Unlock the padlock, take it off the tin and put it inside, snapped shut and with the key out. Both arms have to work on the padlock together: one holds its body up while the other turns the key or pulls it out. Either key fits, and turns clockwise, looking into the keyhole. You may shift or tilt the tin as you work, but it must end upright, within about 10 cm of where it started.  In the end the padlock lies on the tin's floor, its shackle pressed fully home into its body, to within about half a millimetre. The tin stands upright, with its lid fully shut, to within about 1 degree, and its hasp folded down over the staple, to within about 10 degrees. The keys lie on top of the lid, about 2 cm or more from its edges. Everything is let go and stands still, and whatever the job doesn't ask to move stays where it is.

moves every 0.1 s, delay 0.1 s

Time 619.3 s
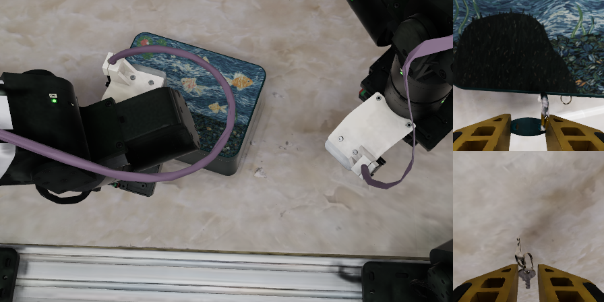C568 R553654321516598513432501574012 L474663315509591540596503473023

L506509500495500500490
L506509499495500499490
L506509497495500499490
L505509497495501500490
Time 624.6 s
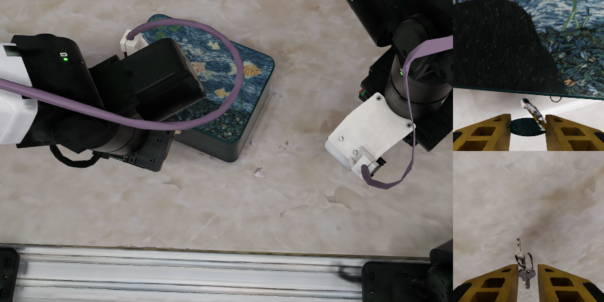C568 R553654321516598513432501574012 L477663322511595530594499467023

L488496493473506513490
L485500489471506515490
L484501489470506514490
L485499489469506514490
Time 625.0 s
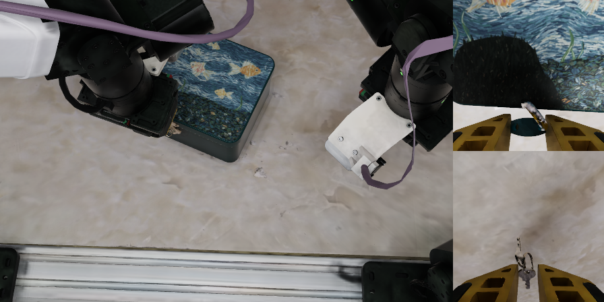C568 R553654321516598513432501574012 L477659325505599512593499464023

L487502489476505511490
L489505486482504509490
L491508484487503507490
L495508487490502506490
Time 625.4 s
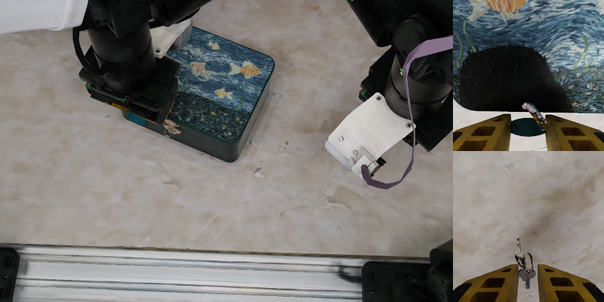C568 R553654321516598513432501574012 L475658326499600496592500461023

L498510490491501506490
L499510492492500505490
L499511492492500506490
L499512493493500506490
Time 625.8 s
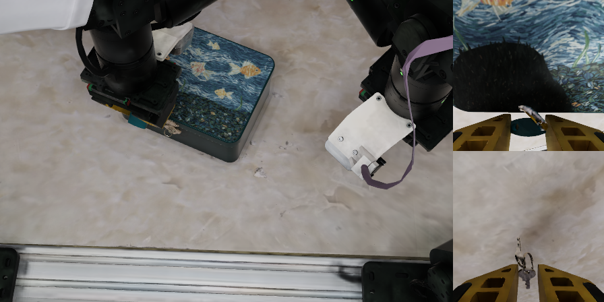C568 R553654321516598513432501574012 L476659325498600494592499460023

L499513494493500505490
L499513495493500505490
L499511495494500504490
L500509495495500504490
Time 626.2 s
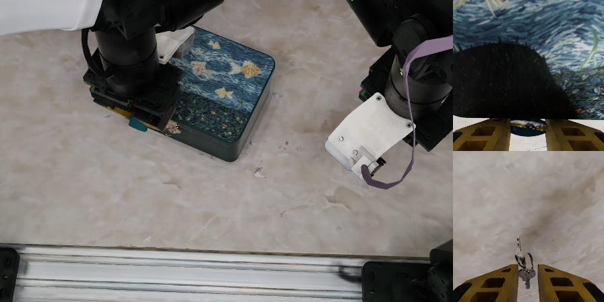C568 R553654321516598513432501574012 L476661325496600493592500460023

L500507495495500503490
L500507496495500503490
L500507496495500503490
L500507495495500503490
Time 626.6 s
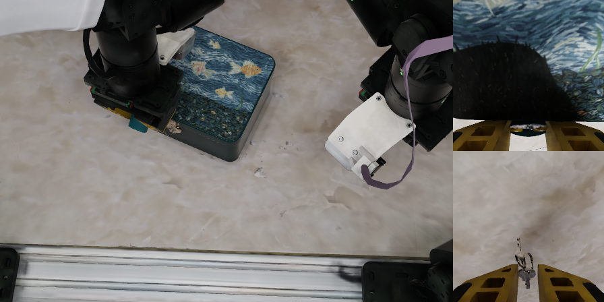C568 R553654321516598513432501574012 L476661325496600492592501460023

L500505496496500503490
L500502497497500502490
L499500498
L498500498
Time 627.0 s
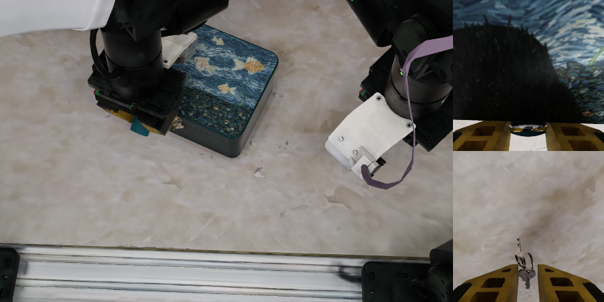C568 R553654321516598513432501574012 L476663324495599490592501460023

L498500497
L498500497
L498499498
L498499499
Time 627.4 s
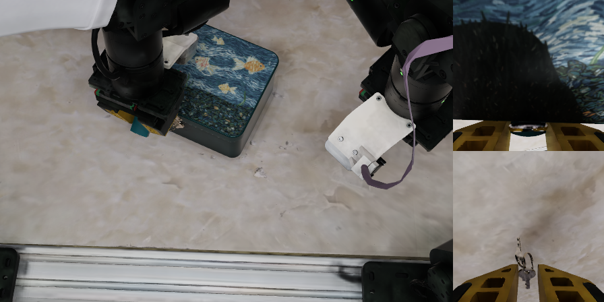C568 R553654321516598513432501574012 L476663324494599489592501460023

hold
hold
hold
hold
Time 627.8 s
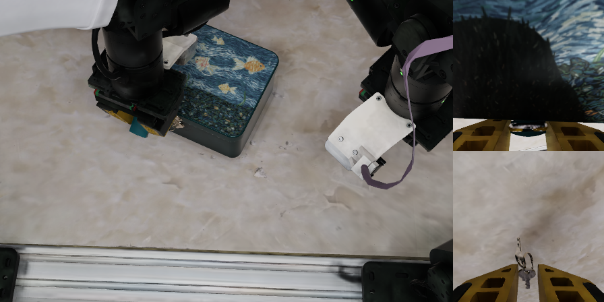C568 R553654321516598513432501574012 L476663324493599488592501460023

hold
hold
L490495501503501492490
L481490502506502485490
L472488506511504479490
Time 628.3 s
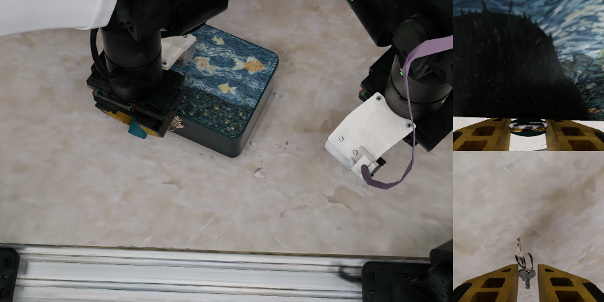C568 R553654321516598513432501574012 L474663323494599487591500460023

L474484514516505474490
L482490521520507473490
L485498525522509474490
L487503528524510476490
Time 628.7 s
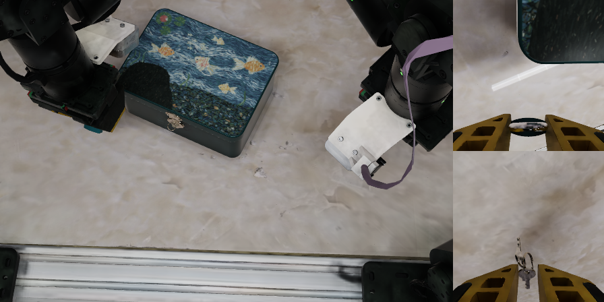C568 R553654321516598513432501574012 L461660324513599495590486459023

L488502531527511477490
L492500535530511479490
L494498538533512480490
L498498541535512483490
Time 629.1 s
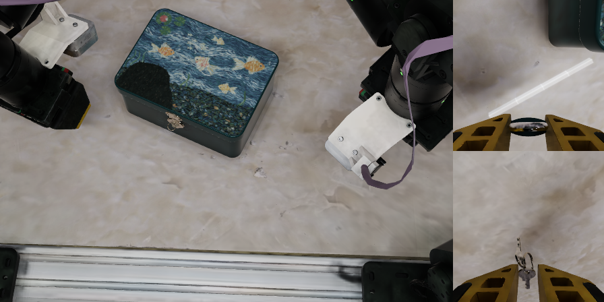C568 R553654321516598513432501574012 L452665329530595509585478452023

L499498544537511484490
L502496547539511487490
L502493549540510489490
L503490549541510491490
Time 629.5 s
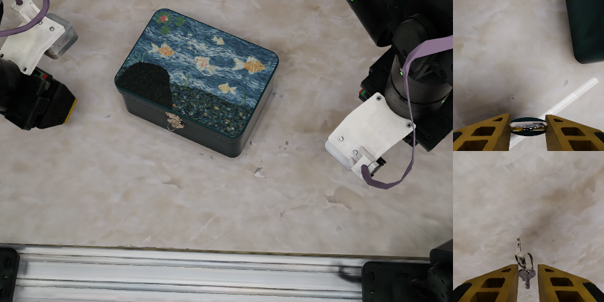C568 R553654321516598513432501574012 L448670336541587526579480443023

L503489547540509493490
L504489540534507494490
L505489532527506495490
L506488527523504496490
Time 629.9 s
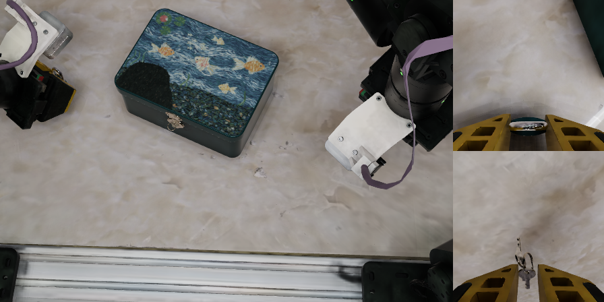C568 R553654321516598513432501574012 L448674344547577542575490434023

L505491521519503496490
L504493516515502496490
L503496513513502497490
L502496509511501497490
